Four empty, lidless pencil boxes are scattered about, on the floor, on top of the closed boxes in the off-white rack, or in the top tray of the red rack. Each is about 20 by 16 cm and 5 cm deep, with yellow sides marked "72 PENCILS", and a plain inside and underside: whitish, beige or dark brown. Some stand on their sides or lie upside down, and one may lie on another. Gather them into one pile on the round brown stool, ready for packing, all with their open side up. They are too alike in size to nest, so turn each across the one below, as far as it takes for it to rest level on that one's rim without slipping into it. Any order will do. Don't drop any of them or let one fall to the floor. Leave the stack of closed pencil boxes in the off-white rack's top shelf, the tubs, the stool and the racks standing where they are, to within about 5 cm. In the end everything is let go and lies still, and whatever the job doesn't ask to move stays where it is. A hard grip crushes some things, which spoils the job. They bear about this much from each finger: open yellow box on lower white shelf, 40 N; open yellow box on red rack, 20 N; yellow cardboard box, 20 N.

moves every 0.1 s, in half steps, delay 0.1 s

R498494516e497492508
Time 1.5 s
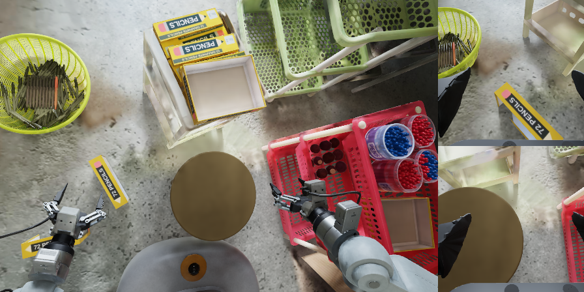C572 R608676249491585552598499518092e692603166 L468712248517560578597506475093e444664095

R490480557506498501500e485474530
R477458609512496503500e470450556
R465438648518494502500e452432578
R450420672522492502500e437424589
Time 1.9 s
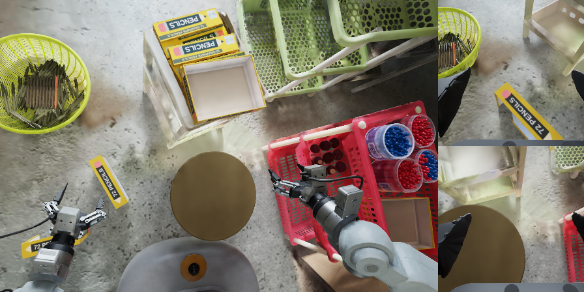C572 R604670264488582556598500521092e688596173 L468712248517560578597506475093e444664095

R436412674523490504500e425426588
R430412656523488504500e424436578
R437424623518490502500e434452561
R458452575512494501500e456472539
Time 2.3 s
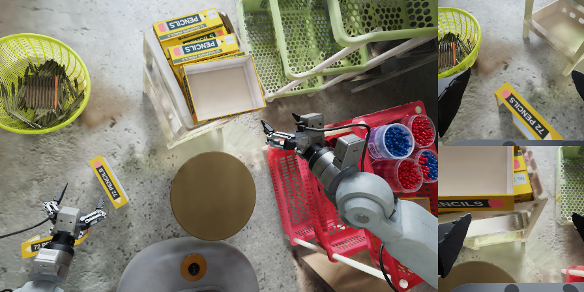C572 R591654295481572566596498529092e675583188 L468712248517560578597506475093e444664095

R483478534506498499500e480488516
R497496508
hold
hold
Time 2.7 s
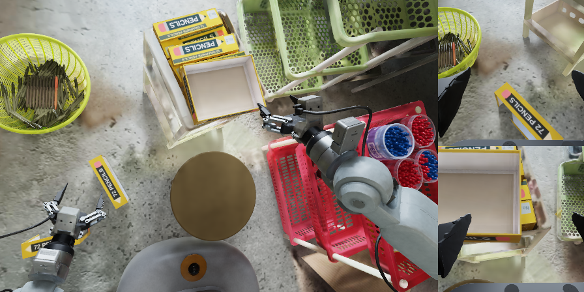C572 R587649302480569569595497531092e670580193 L468712248517560578597506475093e444664095

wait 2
R498508504500500500495
R497512510500500500495
R496518515498500500490
R496522519500500500490
R498520516500500500490
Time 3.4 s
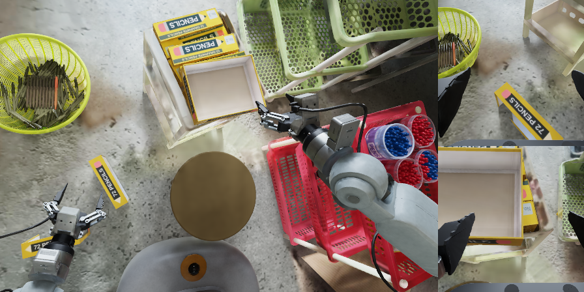C572 R586651304480570569595497531085e669580195 L468712248517560578597506475093e444664095

R497522514500500502490e487492509
R496522517500502502490e483492512
R499518514500502498490
R498518516500500500490
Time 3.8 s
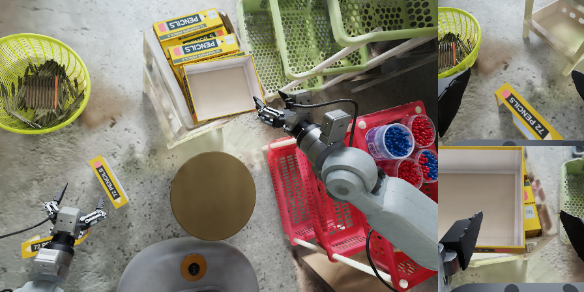C572 R585656307479569569595498531072e667580197 L468712248517560578597506475093e444664095

R498522518500500500490
R498524518500502500490
R494520519500500500490
R496520521500500500490
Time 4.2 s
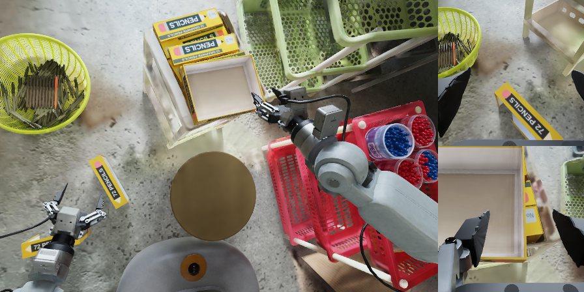C572 R584659311480569569595498531059e664581200 L468712248517560578597506475093e444664095

R496522523500500500490
R494524521500500500490
R496522521500500500490
R496520521500500500490
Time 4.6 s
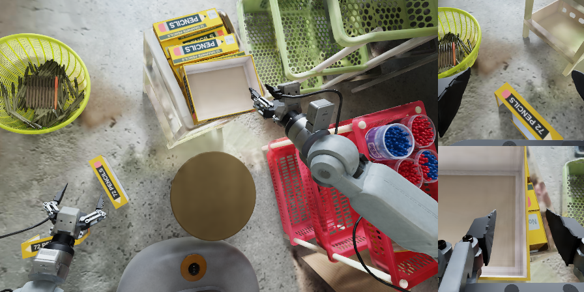C572 R583664315479569569595498531047e662583204 L468712248517560578597506475093e444664095

R496520523500502500490
R494522523500502500493
R496518517
R497512512
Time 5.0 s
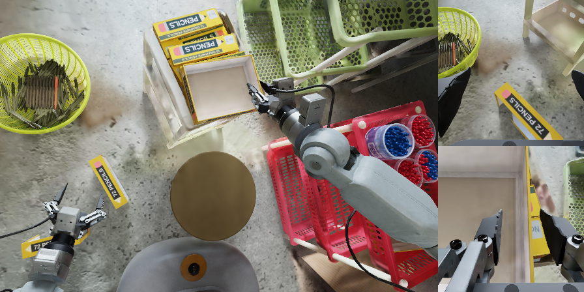C572 R582667319480569569595498530036e659584207 L468712248517560578597506475093e444664095

R499508510
R499504506500500500495
R500502502500500500495
R500500500500500500490
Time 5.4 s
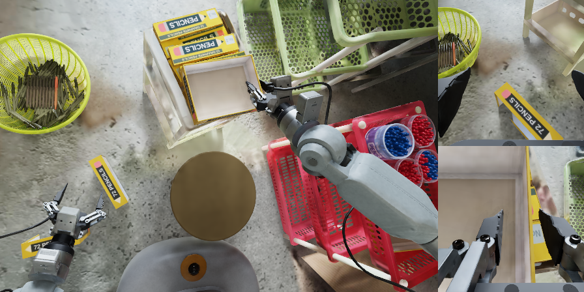C572 R581669320480569569595498530033e658585208 L468712248517560578597506475093e444664095

R500502500500500500490
R500502500500500500490
R500500500500500500490
R500500500500500500490
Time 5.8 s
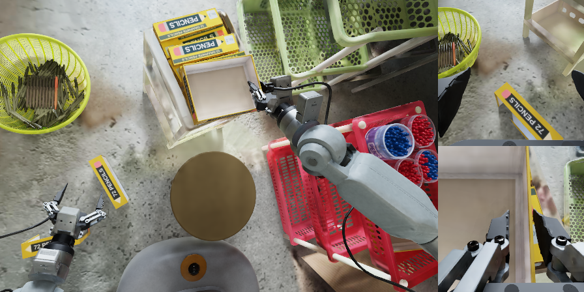C572 R581669320480569569595498530021e658585208 L468712248517560578597506475093e444664095

R500500500500500500491
R500500500500500500492
R500500500500500500494
hold
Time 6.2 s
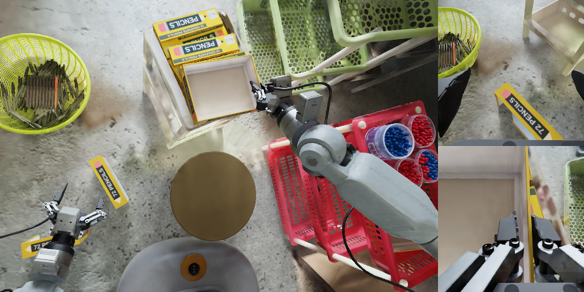C572 R582669320480569569595498530009e658585208 L468712248517560578597506475093e444664095

hold
hold
hold
hold
R500500500500500500496
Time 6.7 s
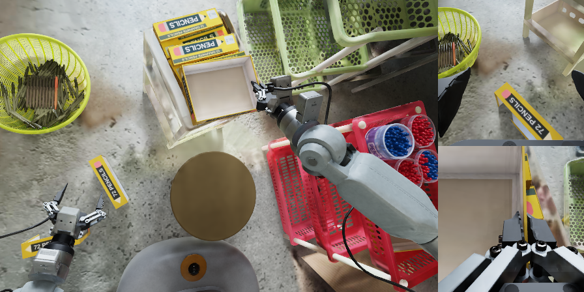C572 R582669320480569569595498530004e658585208 L468712248517560578597506475093e444664095

hold
hold
hold
hold
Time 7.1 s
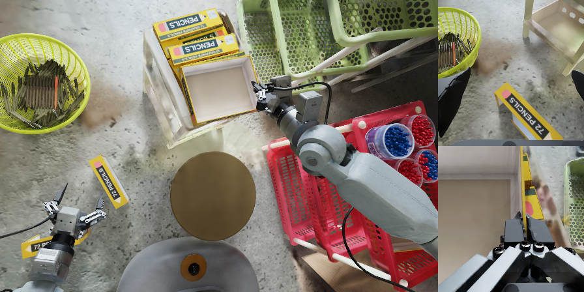C572 R581669320480569569595498530002e658585208 L468712248517560578597506475093e444664095

R500500500500500500505
hold
R500482500
R500462500
R500438502
R500424504
R503444506
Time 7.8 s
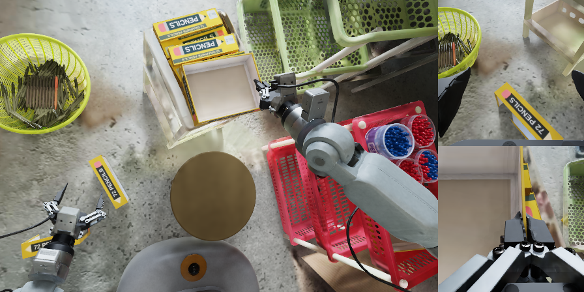C572 R581662320480570568595498530002e658582207 L468712248517560578597506475093e444664095

R503470506
R504494502
R504496502
R502496502
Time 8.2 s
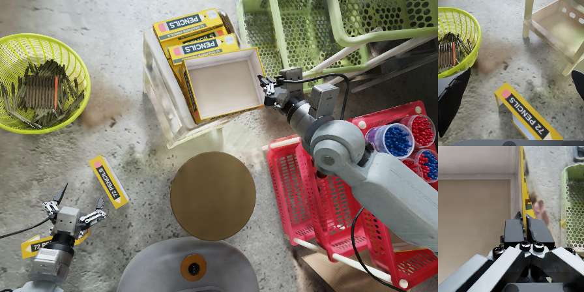C572 R581657320480570569595498530002e658580206 L468712248517560578597506475093e444664095

R502496502
R502496500
hold
hold
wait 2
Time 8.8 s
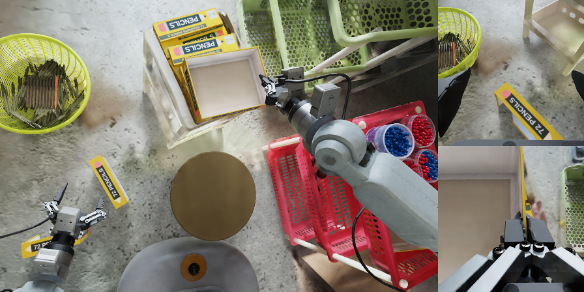C572 R582656320480569569595498530002e659580205 L468712248517560578597506475093e444664095

R505502491e509500493
R520506466500496498500e531502475
R537512430500492498500e559504449
R541520395500490500500e579510427
R529524372500486502500e583520415
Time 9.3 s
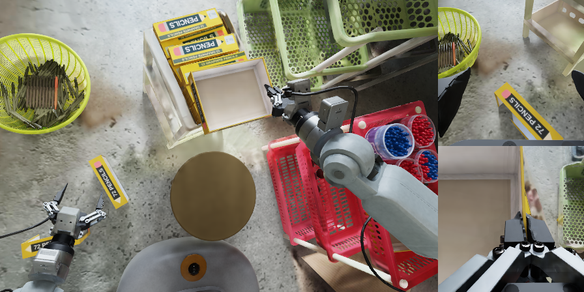C572 R587657311479569569594497533002e666581198 L468712248517560578597506475093e444664095

R509524360500484504500e581528411
R494518364503484506500e570534416
R484512385503486506500e553532432
R484508425500490504500e530522459
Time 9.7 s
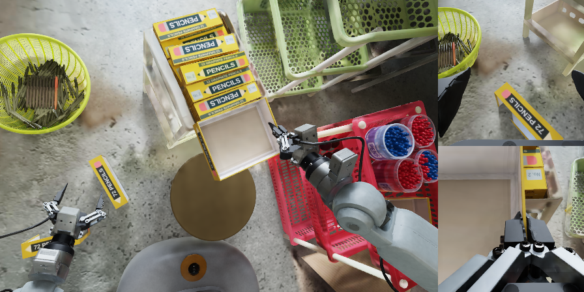C572 R589660287470567568591498542002e680586182 L468712248517560578597506475093e444664095

R490504467e512510483
R499502492
hold
hold
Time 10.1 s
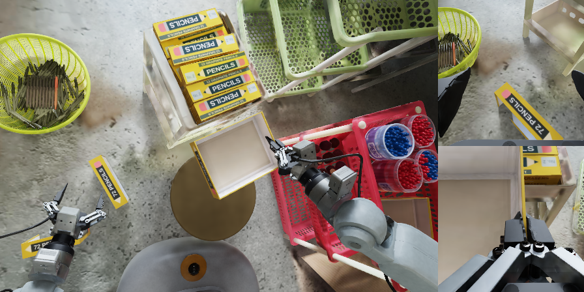C572 R588661280467567567589499545002e684589178 L468712248517560578597506475093e444664095

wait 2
R504518502e498504504
R515564504500502496500e498514516
R528626499499504494500e497530530
R534680480497502492500e496544539
R531712446495498492500e496556543
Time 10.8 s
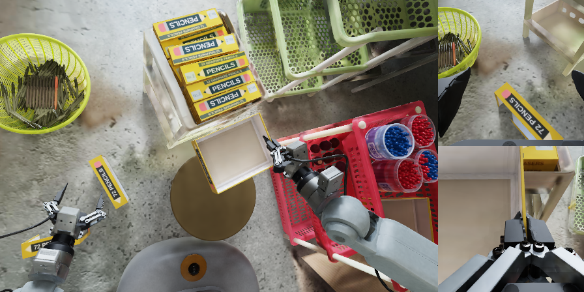C572 R592676282470566569590496543002e684593181 L468712248517560578597506475093e444664095

R521718413493492493500e496564541
R508704385490486497500e496566535
R496672372488486501500e497560526
R492630382490488503500e498550518
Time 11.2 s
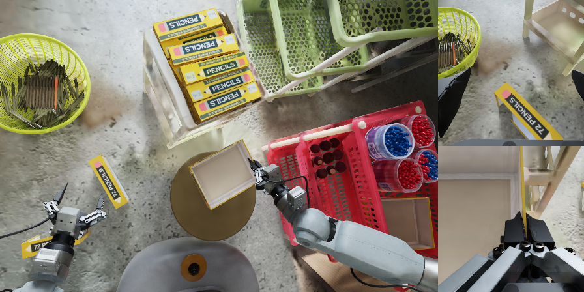C572 R595714266468568566587494549002e683604188 L468712248517560578597506475093e444664095

R491578416492490503500e497532512
R496534462496496502500e498512504
R497508490
hold
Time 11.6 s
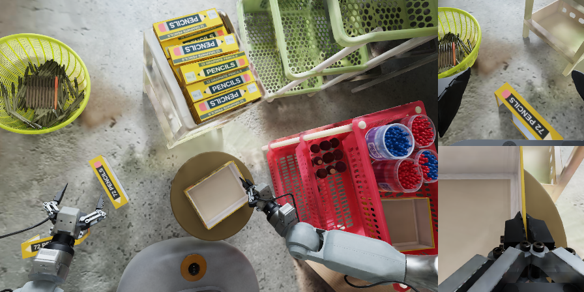C572 R594728253463570561584497554002e683610191 L468712248517560578597506475093e444664095

hold
hold
R500508500
R500516500
R500522500
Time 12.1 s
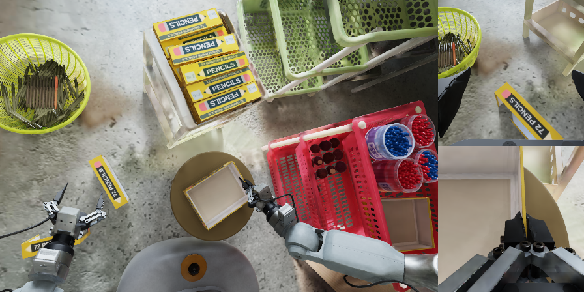C572 R593729253463570561584497554002e683611191 L468712248517560578597506475093e444664095

R500524500
R500516502
R500508502
R498502502500500500525
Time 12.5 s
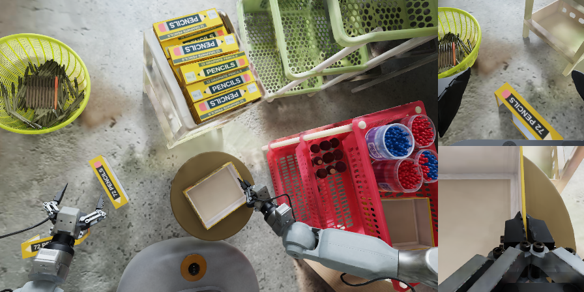C572 R594733252463570561584497554002e681613194 L468712248517560578597506475093e444664095

R498500502500500500525
R498498502500500500520
R500500502500500500507
hold
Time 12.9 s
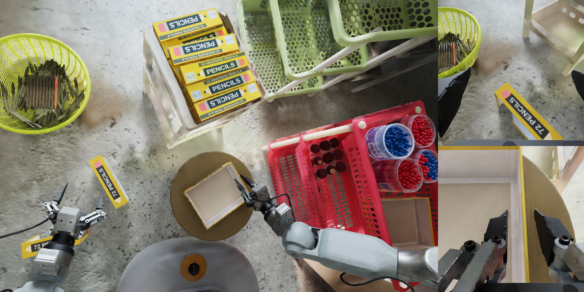C572 R594733252463570561584497554025e681613193 L468712248517560578597506475093e444664095

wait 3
R503480492
R506462485
R513436474500500500507
R517418468500500500507
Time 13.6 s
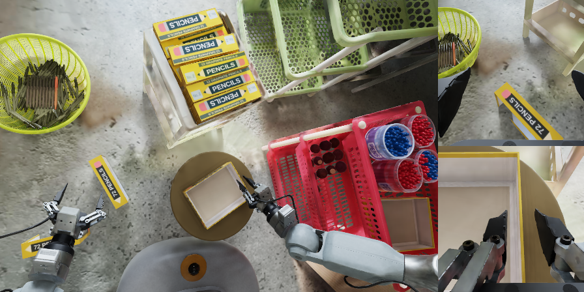C572 R595728251463570561584497554027e684611189 L468712248517560578597506475093e444664095

R510432477500500502506
R503458486
R503482492
R500494496
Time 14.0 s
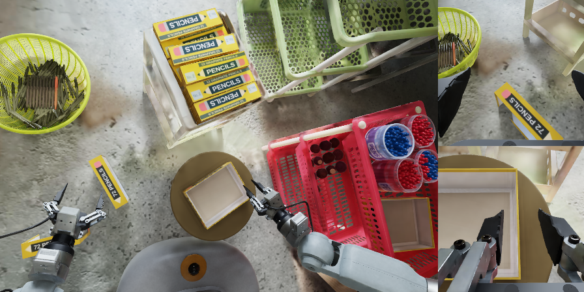C572 R597717247463570561584497554033e690607175 L468712248517560578597506475093e444664095

hold
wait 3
R511488505
R519476512
R541446526498498502500
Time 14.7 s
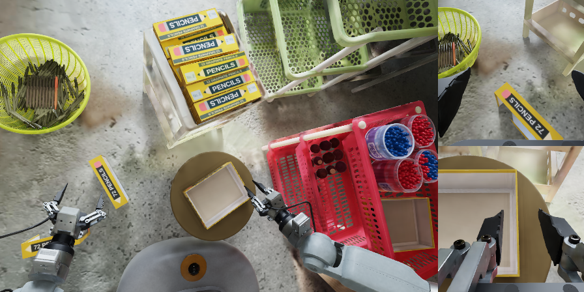C572 R598716247463570561584497555033e692609169 L468712248517560578597506475093e444664095

R556422532496496500500
R567400539
R564390531
R565384523505504506500
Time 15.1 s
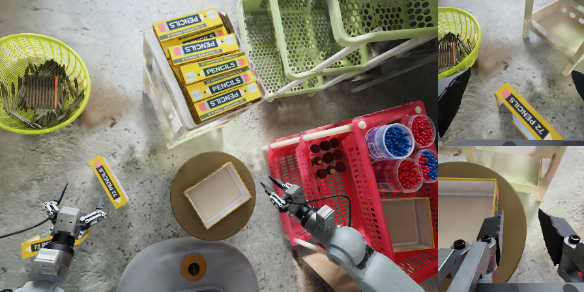C572 R609702250462573556582498558033e697624142 L468712248517560578597506475093e444664095

R570384515e499452450
R574392500e501404452
R578386492502502496500e496392444
R585370487e487386431
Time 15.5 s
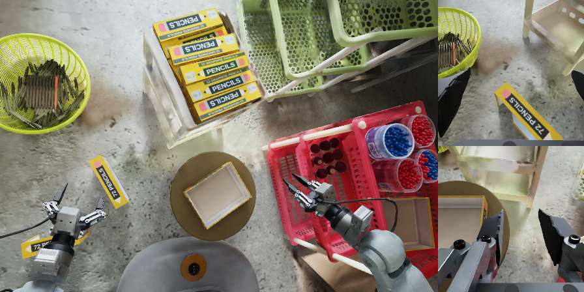C572 R619684252461571558583500556033e695626129 L468712248517560578597506475093e444664095

R595358482504502496500e477382420
R590362480506502495500e472392423
R582374481506504495500e471408431
R553422490504504496500e479444458
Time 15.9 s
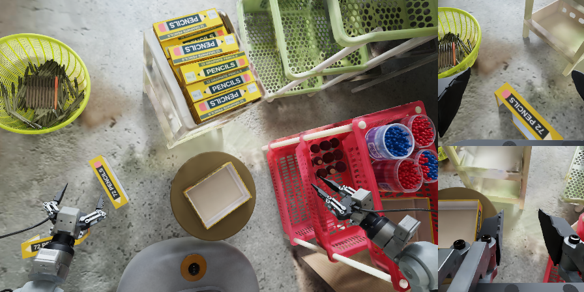C572 R632664249461570560583499555033e693612119 L468712248517560578597506475093e444664095

R524472497
R506496497
R504498500
hold
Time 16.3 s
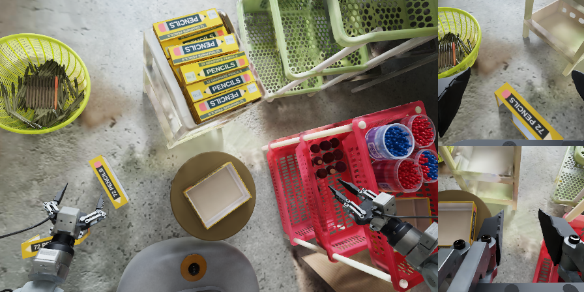C572 R637657248463570561584497554033e690606114 L468712248517560578597506475093e444664096

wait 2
L502508504500502500500e498500504
L507530511502510500500e492502515
L514564519502518500500e483504528
L518602514500528500500e476504541
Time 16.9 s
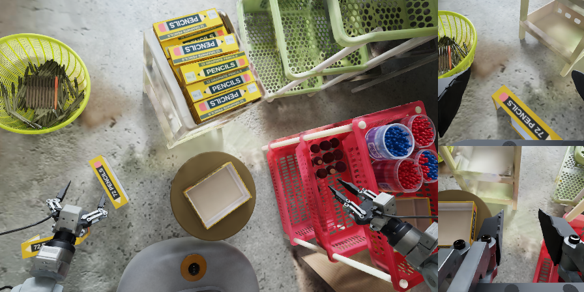C572 R637657248463570561584497554033e690606114 L470715249522558579595506469093e442665098

L522630500498538504500e471502551
L517656472495544509500e468498556
L512672438489550511500e468494558
L498676408484554516500e470492557
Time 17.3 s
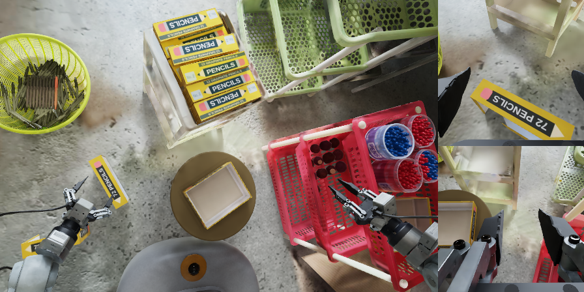C572 R637657248463570561584497554033e690606114 L477740247542559569581509442093e437665107

L480664385480554518500e471490553
L465638377480550516500e477488545
L458604392481538512500e481488534
L464564429487522509500e488492521
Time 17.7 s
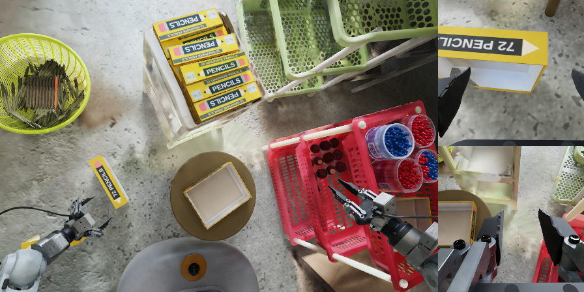C572 R637657248463570561584497554033e690606114 L476769225557571542553508416093e432663116

L481526472494508505500e495498509
L495506494
hold
hold
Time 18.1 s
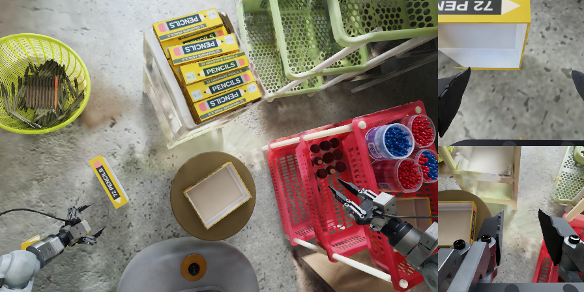C572 R637657248463570561584497554033e690606114 L473775218557574535547506412093e431662119

hold
L504508504500500500495
L511514505500500500495
L523526510500500500490
L527534511500500500490
L530536515502500500490
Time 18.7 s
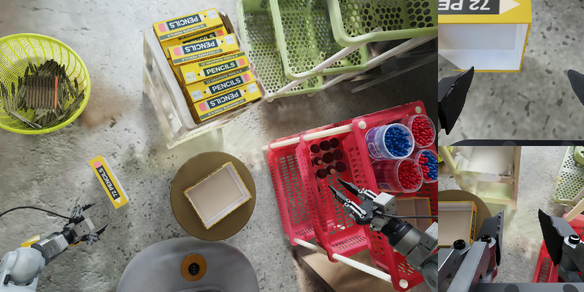C572 R637657248463570561584497554033e690606114 L476779220557574535547506412085e433666120

L528536515500498500490
L530536515500498500490
L530538515500500500490
L534546520500500500490
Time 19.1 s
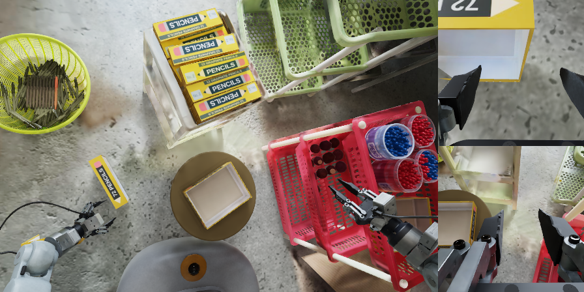C572 R637657248463570561584497554033e690606114 L482786223557574536547506412073e437673122

L539552526500498500490
L537548524500498500490
L530542519500500500490
L516528514500500500490
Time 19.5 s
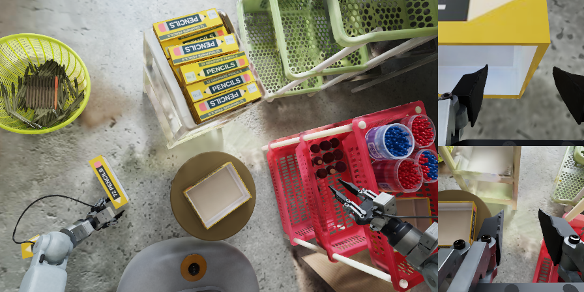C572 R637657248463570561584497554033e690606114 L490795227557574536547507412061e443681127

L509516507500498500490
L500508502500498502490
L502502500500500500490
L502500498500500500490
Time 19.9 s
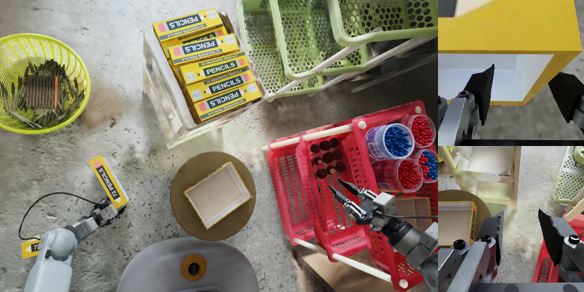C572 R637657248463570561584497554033e690606114 L491798229557574537548507412048e446684129

L502500500500500500490
L502502500500500500490
L502500500500500500490
L502500500500500500490
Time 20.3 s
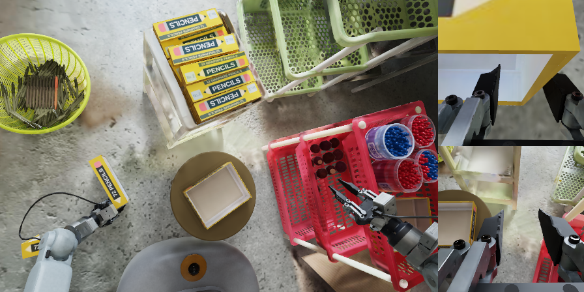C572 R637657248463570561584497554033e690606114 L491798229557574537548507412036e446684129

L500500500500500500490
L500500500500500500490
L500500500500500500490
L500500500500500500490
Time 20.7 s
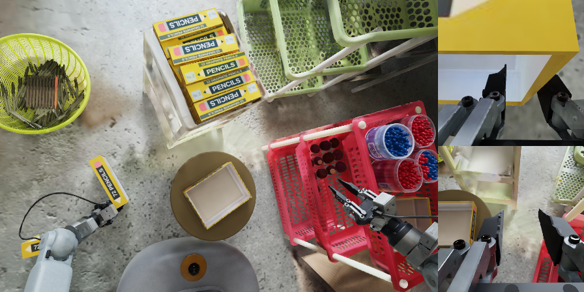C572 R637657248463570561584497554033e690606114 L491798229557574537548507412024e446684129

L500500500500500500490
L500500500500500500491
L500500500500500500492
L500500500500500500494
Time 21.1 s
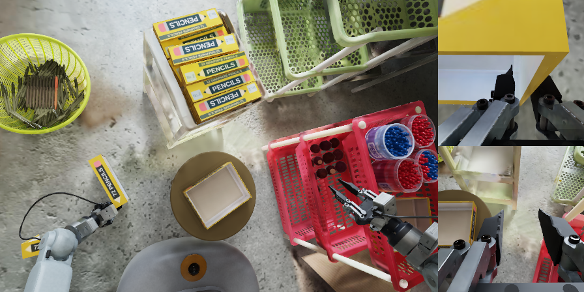C572 R637657248463570561584497554033e690606114 L491798229557574537548507412012e446684129

L500500500500500500495
hold
hold
hold
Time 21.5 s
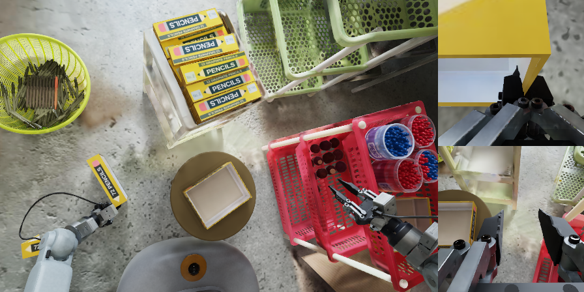C572 R637657248463570561584497554033e690606114 L491798229557574537548507412003e446684129

hold
hold
L500500500500500500496
hold
hold
L500500500500500500505
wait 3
L500482500
L500464500
L498440502
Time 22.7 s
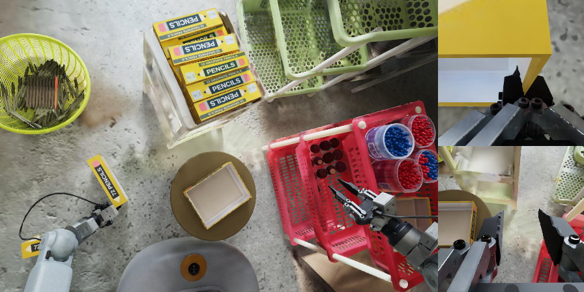C572 R637657248463570561584497554033e690606114 L491796228556574536548507412002e445683128

L500426504
L504448504
L506474503
L504494498
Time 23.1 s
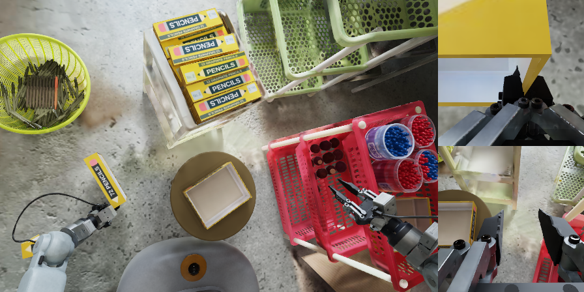C572 R637657248463570561584497554033e690606114 L491786229556574537548507412002e440678125

hold
hold
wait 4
L502492502502504502500
L506486501505510506500
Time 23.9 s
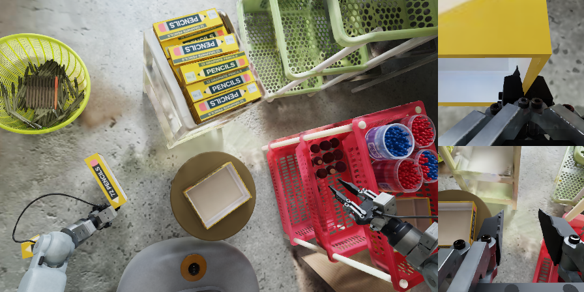C572 R637657248463570561584497554033e690606114 L491785229557574537547507412002e440677125

L515472504511520511500
L523460506516528514500
L527450511520530516500
L527448511520532518500
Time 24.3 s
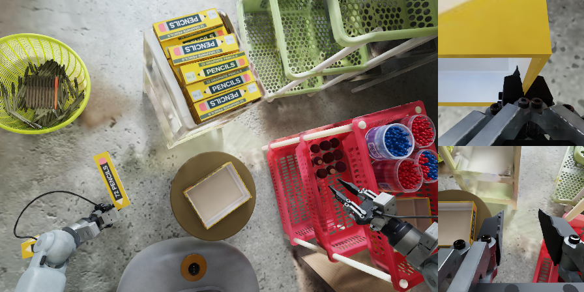C572 R637657248463570561584497554033e690606114 L493780229555576534533518407002e437674125

L531448507520532518500
L531446509520532516500
L531446507520532516500
L529446509520532518500
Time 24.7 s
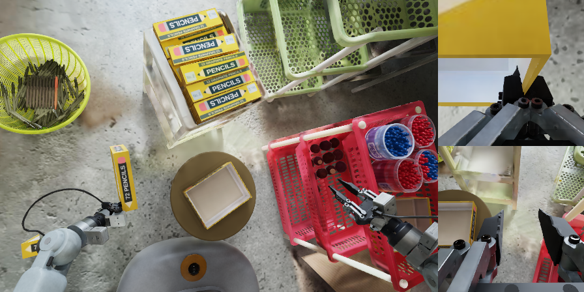C572 R637657248463570561584497554033e690606114 L498770230552579533509533406002e432668127

L531446509520532518500
L531446507520532516500
L529448507520532516500
L529448507522530518500
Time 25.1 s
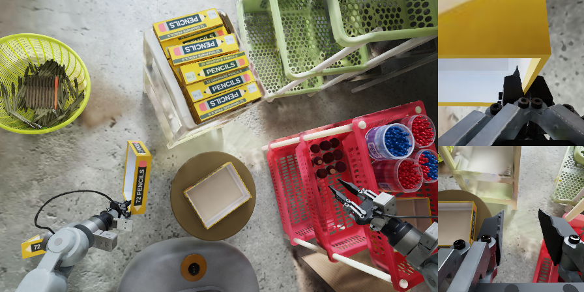C572 R637657248463570561584497554033e690606114 L503760232549581532483545412002e429663130

L531446507522530518500
L533444507522532518500
L531444509522532518500
L531446511522530516500
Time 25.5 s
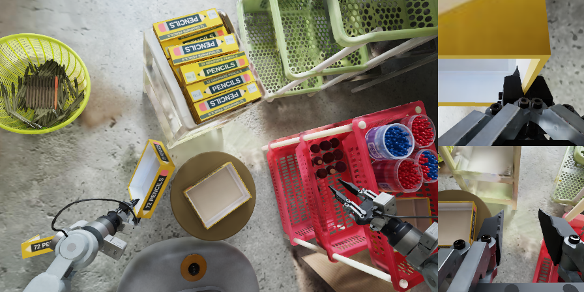C572 R637657248463570561584497554033e690606114 L508749233545582535459554426002e426659133

L532446513522530516500
L532446515522530518500
L534444517522528518500
L536444518522528518500
